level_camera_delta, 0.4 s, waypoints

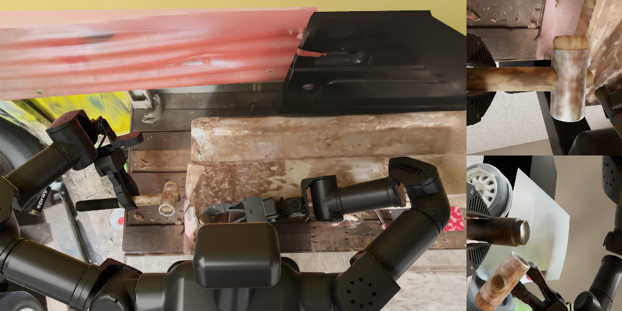R -76 1064 183, -96 19 -18, -20 -6 98, 33. L -293 1091 247, 34 67 -66, -6 -69 -73, 30. Camera 1297, 0 94 34, 100 0 0

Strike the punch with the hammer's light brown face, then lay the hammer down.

R502506498501500497467 L474573540539543509470
